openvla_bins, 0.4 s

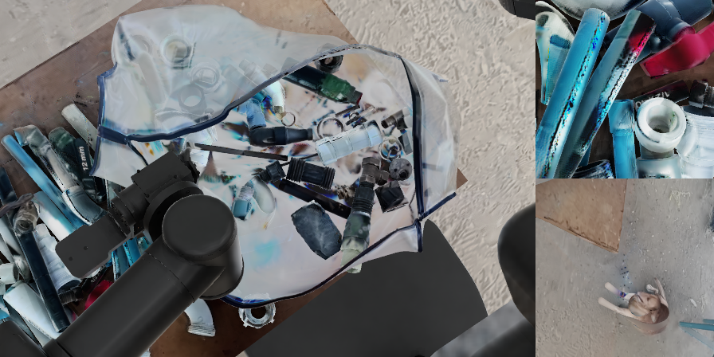R 321 -287 803, -62 -40 67, 66 -73 17, 105. L -171 78 929, -19 27 95, -61 -78 10, 5. Camera 970, 0 -20 -98

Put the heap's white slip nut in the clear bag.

128 128 128 128 128 128 255 135 125 111 128 128 128 0
